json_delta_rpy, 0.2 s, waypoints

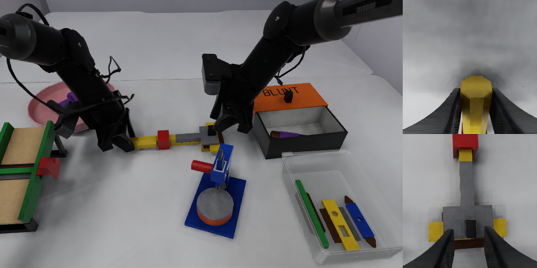R 434 -72 66, 9 45 -89, 99 4 12, 26. L 428 120 19, 2 -31 -95, 100 6 0, 25. Camera -2 -16 427, 74 -4 -67, -5 -100 0

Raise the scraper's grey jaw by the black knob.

{"right": {"position": {"x": 0.2, "y": -3.7, "z": 0.8}, "rotation": {"roll": -0.9, "pitch": -0.8, "yaw": 1.1}}, "left": {"rotation": {"roll": 0.0, "pitch": 0.1, "yaw": 0.0}, "grip": 0.00}}
